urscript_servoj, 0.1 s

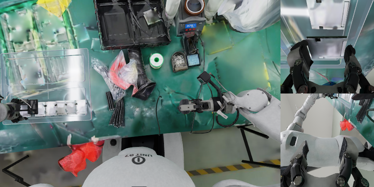R joints 33 -13 -65 -111 69 -34 55, 253 -153 267, -9 99 -14, 2 -14 -99, 74. L joints 41 0 -5 -85 92 -45 7, 233 586 54, 0 -1 -100, -100 -5 0, 73. Camera 287 -13 977, 3 2 -100, -1 -100 -2
servoj([0.5790, -0.2221, -1.1265, -1.9300, 1.2047, -0.5886, 0.9649]) # right
rq_move(98) # right
servoj([0.7141, 0.0032, -0.0950, -1.4849, 1.6121, -0.7914, 0.1242]) # left
rq_move(101) # left

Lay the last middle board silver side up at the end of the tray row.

rq_move(96) # right
servoj([0.7168, -0.0033, -0.0922, -1.4746, 1.6170, -0.7913, 0.1296]) # left
rq_move(186) # left
